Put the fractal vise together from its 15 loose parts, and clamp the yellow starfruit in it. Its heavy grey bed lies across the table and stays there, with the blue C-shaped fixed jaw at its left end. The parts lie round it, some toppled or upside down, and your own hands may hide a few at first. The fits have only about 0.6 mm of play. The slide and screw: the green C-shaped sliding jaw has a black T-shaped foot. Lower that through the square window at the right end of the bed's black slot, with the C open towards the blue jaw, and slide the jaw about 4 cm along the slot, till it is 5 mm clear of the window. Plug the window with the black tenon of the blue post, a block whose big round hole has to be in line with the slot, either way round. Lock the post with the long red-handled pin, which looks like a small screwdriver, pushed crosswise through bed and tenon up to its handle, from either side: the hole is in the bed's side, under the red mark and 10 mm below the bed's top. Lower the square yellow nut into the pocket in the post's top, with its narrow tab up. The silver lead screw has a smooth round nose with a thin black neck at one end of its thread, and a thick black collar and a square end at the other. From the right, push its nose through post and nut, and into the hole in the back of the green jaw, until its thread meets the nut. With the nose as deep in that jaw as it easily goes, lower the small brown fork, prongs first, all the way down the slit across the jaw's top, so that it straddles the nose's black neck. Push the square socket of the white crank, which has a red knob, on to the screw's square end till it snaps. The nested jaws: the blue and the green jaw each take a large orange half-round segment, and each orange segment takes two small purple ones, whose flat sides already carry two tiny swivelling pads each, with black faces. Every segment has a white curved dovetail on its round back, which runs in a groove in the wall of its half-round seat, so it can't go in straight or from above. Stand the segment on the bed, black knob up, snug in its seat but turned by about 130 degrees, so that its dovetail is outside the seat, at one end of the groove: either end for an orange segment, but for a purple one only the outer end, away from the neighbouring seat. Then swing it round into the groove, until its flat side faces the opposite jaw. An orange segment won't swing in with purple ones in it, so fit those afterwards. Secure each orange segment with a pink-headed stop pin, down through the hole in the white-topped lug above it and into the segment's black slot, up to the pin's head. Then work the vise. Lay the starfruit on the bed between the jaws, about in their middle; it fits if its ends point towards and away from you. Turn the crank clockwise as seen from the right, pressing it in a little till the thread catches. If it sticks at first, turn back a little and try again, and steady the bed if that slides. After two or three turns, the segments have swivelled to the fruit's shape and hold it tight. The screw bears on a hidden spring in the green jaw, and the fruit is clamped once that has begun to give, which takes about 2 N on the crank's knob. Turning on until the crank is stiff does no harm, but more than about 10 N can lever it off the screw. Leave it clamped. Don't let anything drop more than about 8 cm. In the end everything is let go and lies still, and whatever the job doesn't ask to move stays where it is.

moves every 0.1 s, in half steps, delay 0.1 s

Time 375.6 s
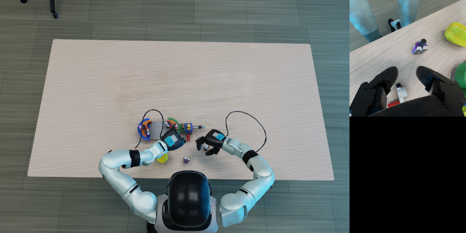C572 R541771303461583460417487554029e587721272 L507764305502600502594498533027e451712280

R616464558528548458505 L577580442497576503505
R624466562529550457505 L544564461497548503505
R624466562528550455505 L518548479497526503505
R623468559527548457505 L502526489497508500505
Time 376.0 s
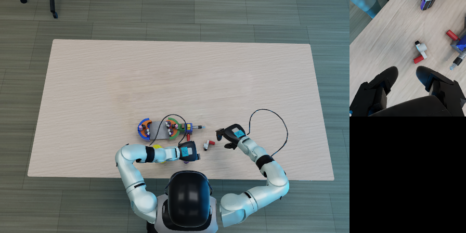C572 R563766313475595483435497576029e594711265 L520776296501600501600499492027e462719287

R622468558527546457505 L501512490496502499505
R594474544522536466505 L498506493496500499505
R568476535518526476505 L499504492496500499505
R541482522512514486505 L499504492496500499505
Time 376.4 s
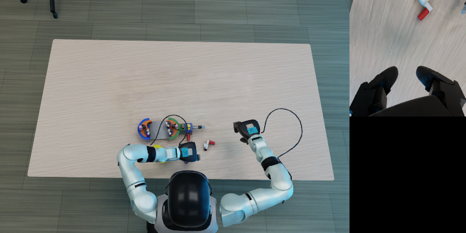C572 R580763320494600498453500588029e595708263 L521778296501600502599499490027e463720287

R524484515509508492505 L499504489494500500505
R515486510507504495505 L499502492497500500505
R509488508505502497500 L500502494497500500505
R509488508 L500502497497500500505
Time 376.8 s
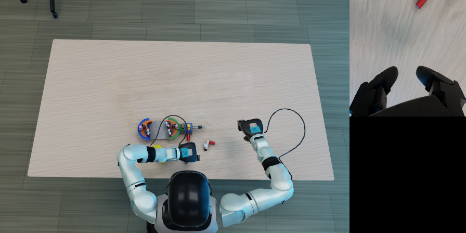C572 R583762321498600500457499590029e595708263 L521778295501600501599499489027e463720287

R506488508 L498500499499500502505
R506490508 L500500500500498500505
R505494504 L500500500500500500505
R503498503 L500500500500500500505
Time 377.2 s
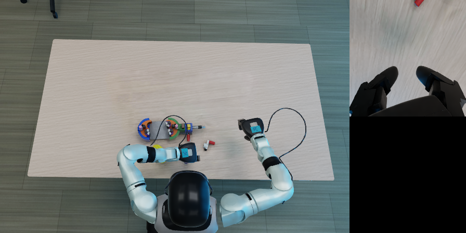C572 R584761322499600502457498590029e596708263 L521779295501600500599499489027e463720287

L500500500500500500505
L499500502500500500505
L499500502500500500505
L500500500500500500505
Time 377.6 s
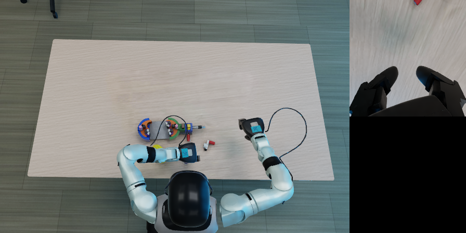C572 R584761322499600502457497590029e596707262 L521779295501600500599499489027e464719288

L500500503500500500505e516478512
L500500503500500500505e536456520
L498500499500500500505e553444524
L491508495497496503505e557448520
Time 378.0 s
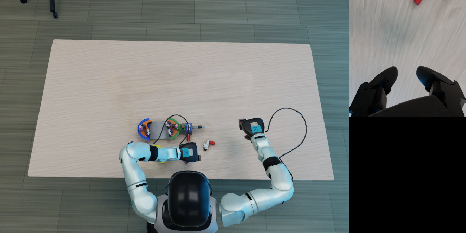C572 R584761322499600502457498590029e596707263 L522778295502600501599498488027e468715290

L491508498497496503505e552458513
L491502508503496503505
L491498513506498502505
L495494515507500501505
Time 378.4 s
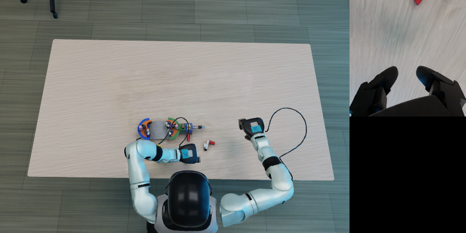C572 R584761322499600502457498590029e595708263 L521779294502600498599498489027e473711292

L499496507504500501505
L502498501502500501505
L502500501500500500505
L502498501500502500505
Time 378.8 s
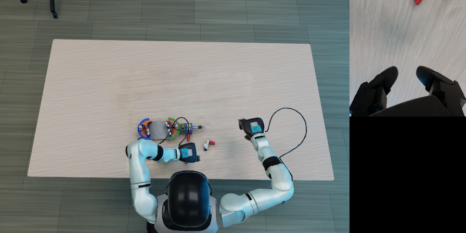C572 R584761322499600502457498590029e595708263 L521779295501600500599499490027e474710292

L499500502500500500505
L499500502502500501505
L500500500501500498505
L502500501500500500505
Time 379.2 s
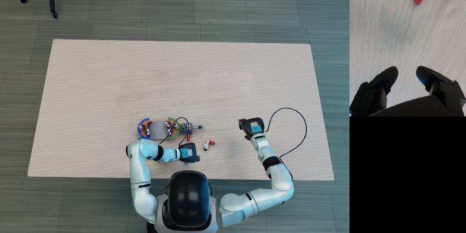C572 R584761322499600502457498590029e595708263 L521779295501600500599499490027e475709292

L502500501500500500505
L500500500500500500505
L500500500500500500505
L500502500500508500505
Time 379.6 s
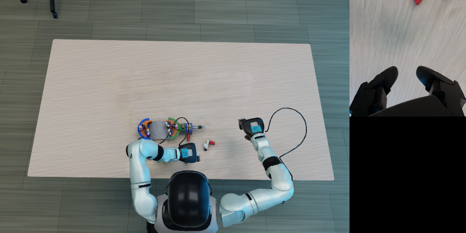C572 R584761322499600502457498590029e595708263 L521779295501600500599499489027e475709292

L500504500500518500505
L500512497503538500505
L501518496503552500505
L498524499503546503500e506526500
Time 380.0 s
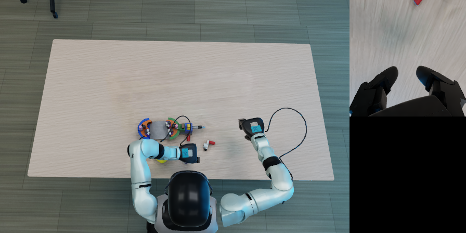C572 R584761322499600502457498590029e595708263 L522780294502600499596498472028e476711292

L494528500503534503500e498532499
L497522500502518501500
L502514501503510500500
L502506501
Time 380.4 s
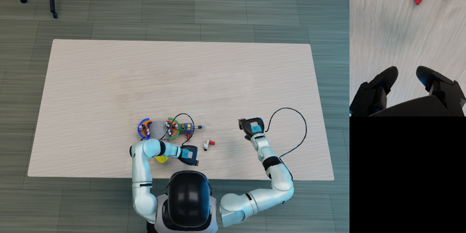C572 R584761322499600502457498590029e595708263 L521784294500600500591500459028e477714292

hold
L501502498500502500471
L501502498498502499471
L501500498498500499481
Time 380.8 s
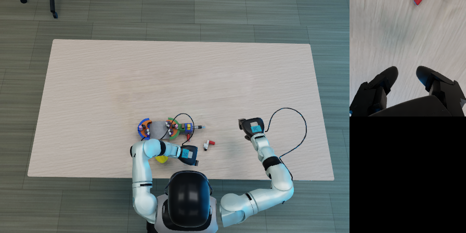C572 R584761322499600502457498590029e595708263 L521785294500600500591500458016e477715292

L501500498500500500493
L501500498500500500493
L500500500500500500493
hold
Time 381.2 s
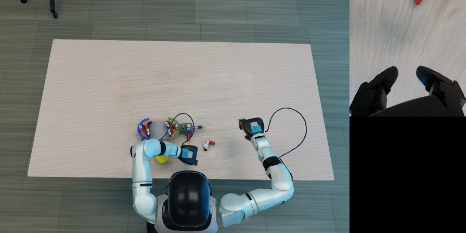C572 R584761322499600502457498590030e595708263 L521785294501600500591500458010e477715292

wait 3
L500494500
L500488500
L499474504501496498493
L498460509503492500493
L487454518500472500493
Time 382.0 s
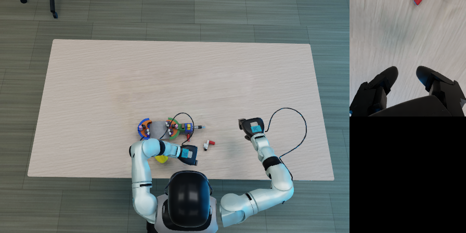C572 R584761322499600502457498590030e595708263 L520781295500600501591500459010e474712292

L476452527500454500493e444474489
L466456537498436499493e433480482
L466454545501426498493
L463458542498422499493
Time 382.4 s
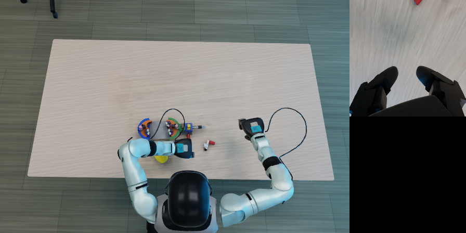C572 R584761322499600502457498590030e595708263 L514775300499600501599501487010e466708290

L459456547498418499493
L458456548498418499493
L458456548500418500493
L458456548500418500493
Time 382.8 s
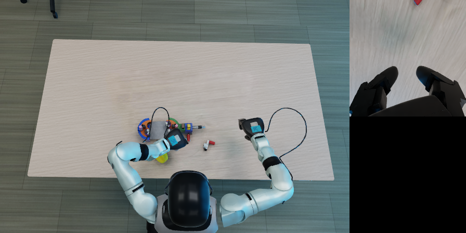C572 R584761322499600502457498590030e595708263 L505767310499600500591501542010e458705286

L455456549500418500493
L454460550500418500493
L453462552503416500493
L451478553503416500493
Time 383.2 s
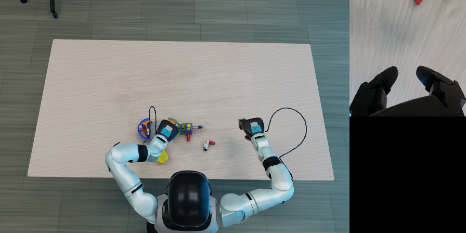C572 R584761322499600502457498590030e595708263 L498761317499600499565502576010e457704285

L451494550502416501493
L450508555502414501493
L447516555504414501493
L446522556504416501493
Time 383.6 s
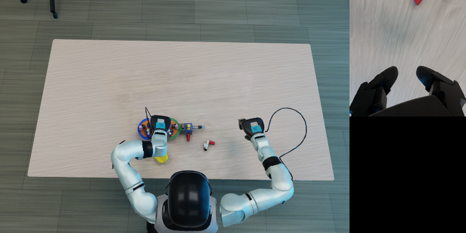C572 R584761322499600502457498590030e595708263 L489764325498600497515504599010e462711288

L444524555504418501493
L454532545504438501493
L457540534504454501493
L468542522504476501493
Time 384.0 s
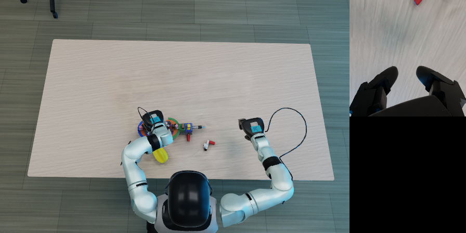C572 R584761322499600502457498590030e595708263 L483770331499600496479504598010e468719289

L479538519506490502493e514514499
L485524514507498504493e509504502
L491516508
L492504506
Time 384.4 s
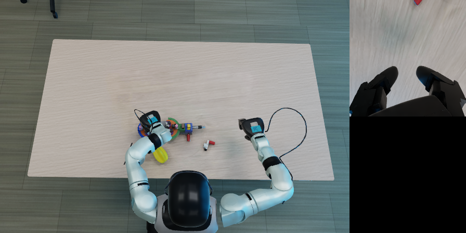C572 R584761322499600502457498590030e595708263 L480778333500600497471503596010e470723289

L495498506
L497498503
L496496505
L496496505
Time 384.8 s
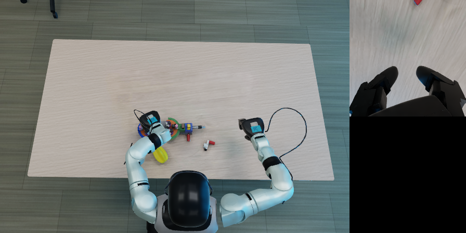C572 R584761322499600502457498590030e595708263 L480778333500600498471502596010e470723289

L497496503
L497496503
L500496503
L500496503
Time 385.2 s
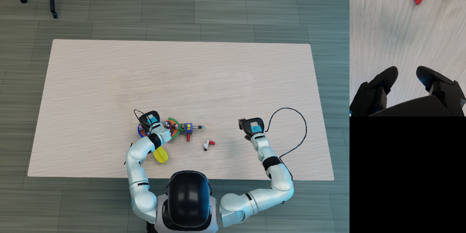C572 R584761322499600502457498590030e595708263 L479778333499600498472502596010e471723289

hold
hold
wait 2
L496502502500494500493
L492502503500488500493
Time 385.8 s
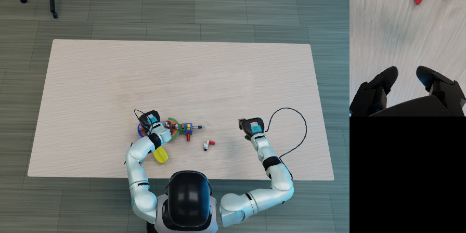C572 R584761322499600502457498590030e595708263 L479778334499600498471501596010e471723289

L488504505502482501493
L486506504502478501493
L489508501500484500493
L484508500499482502493
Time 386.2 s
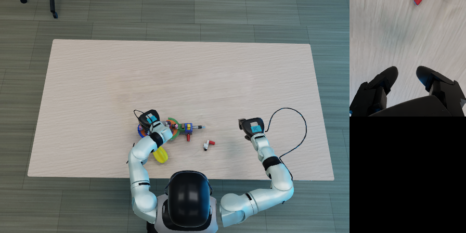C572 R584761322499600502457498590030e595708263 L478778335498600499462500592010e474724290

L483508501499480502493
L486508501500476500493
L482506500500476500493
L480504501500476500493
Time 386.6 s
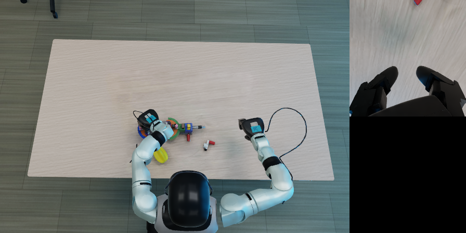C572 R584761322499600502457498590030e595708263 L476779335498600499451500587010e478725290

L483504501499478502493
L482502503499480502493
L482500503500484503493
L480500501502492504493
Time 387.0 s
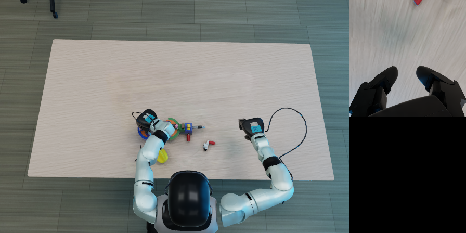C572 R584761322499600502457498590030e595708263 L475779335499600498442501581010e482726290

L480500501502496504493
L483502501
L483500501
L483500501
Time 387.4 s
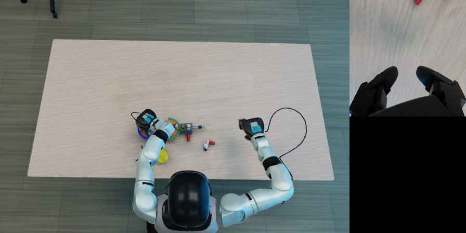C572 R584761322499600502457498590030e595708263 L475779335500600498440502580010e483726290

L483500501
L483500501
L483500501
L500500500500500500493
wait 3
L499500502500500500521
L499500502500500500521
L497500500500500500515
L501500498500502500511
L503494500500502500509
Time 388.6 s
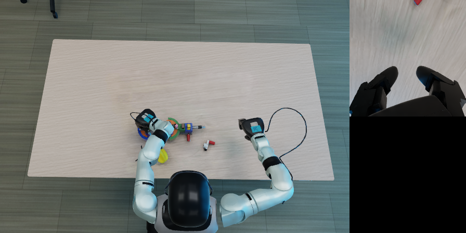C572 R584761322499600502457498590030e595708263 L474779336499600499440501580019e482726290

L505490497498500499507
L504478498498498499506
L502466501498500499506
L503470500498500499505
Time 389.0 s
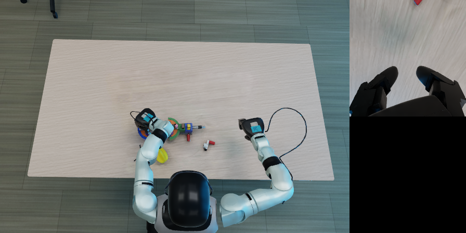C572 R584761322499600502457498590030e595708263 L474775336499600498440500580021e481724290

L507480498498500499505
L507490498500500497505
L504494498500500497505
L506498500500500497505
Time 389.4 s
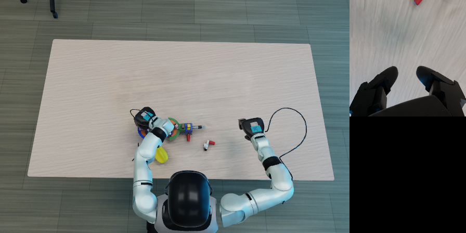C572 R584761322499600502457498590030e595708263 L474773336498600498440501580021e479722291

L506500500500500497505
L504500501500500497505
L504498501501500498505
L503498500501500498505
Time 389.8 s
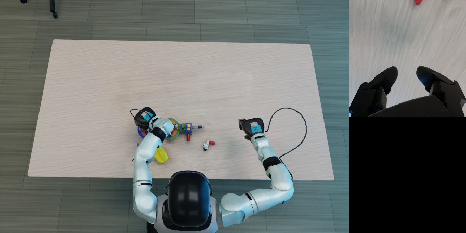C572 R584761322499600502457498590030e595708263 L474773336499600498440501580021e479722291

L502500501500500500505
L501502498498500499505
L498502499500500500505
L496498502502500501505
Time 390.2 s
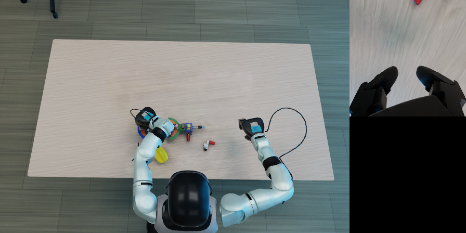C572 R584761322499600502457498590030e595708263 L475773336500600498440502580021e479722291

L500500500500500500505
L501502498498500499505
L501502498500500500505
L500500500499500502505
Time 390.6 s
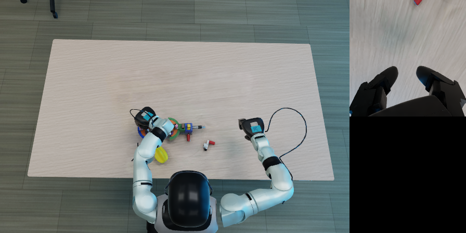C572 R584761322499600502457498590030e595708263 L475772336500600498440502580021e479722291

L498500499499500502505
L498500499500500500505
L497498503502500501505
L499500502500500500505
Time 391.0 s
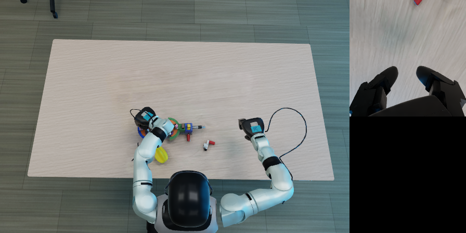C572 R584761322499600502457498590030e595708263 L474772336499600498440501580021e479722291

L501502498500500500505
L497498503502500501505
L499498502502500501505
L501500498500500500505
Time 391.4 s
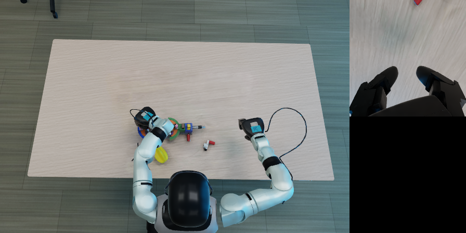C572 R584761322499600502457498590030e595708263 L474773336500600498440502580021e479722291

L500500500500502500505
L500500500500500500505
L501502498498500499505
L501502498500500500505
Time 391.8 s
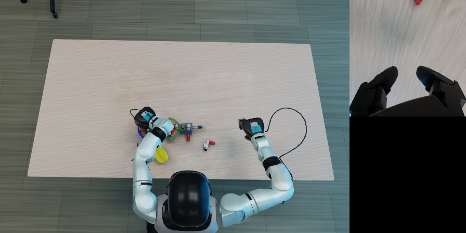C572 R584761322499600502457498590030e595708263 L474772336500600498440501580022e479722291

L500500500500500500505
L500500500500500500505
L500500500500500500505
L500500500500500500505
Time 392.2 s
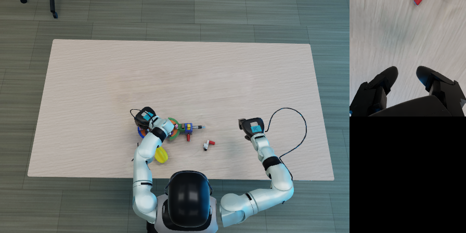C572 R584761322499600502457498590030e595708263 L474772336499600498440501580022e479722291

L498498499499508504540
L495494496496516510540
L497488492490540521540
L498482487487560531540
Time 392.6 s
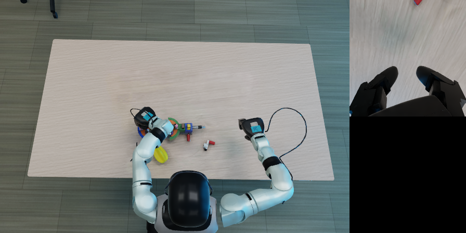C572 R584761322499600502457498590030e595708263 L474772335496600497445501583045e477721291

L502482483483580538540
L502486476479586543534
L507492474476590543523
L502494473475590544515
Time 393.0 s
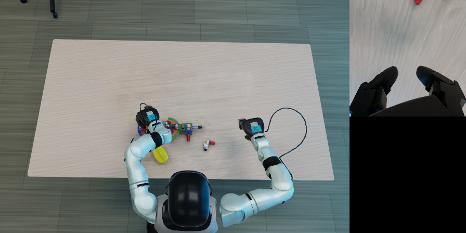C572 R584761322499600502457498590030e595708263 L474767333468595495494503600082e471712291

L499498473475590544510
L498500472475590544507
L498516472475586542506
L495528472476580540505
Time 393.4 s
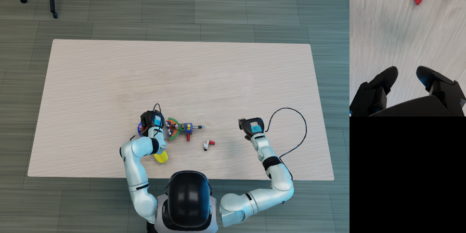C572 R584761322499600502457498590030e595708263 L474766329445583508544521588088e470704291

L496546478481566534505
L497552485485556527500
L497556492491534516500e492546503
L497552500496520510500
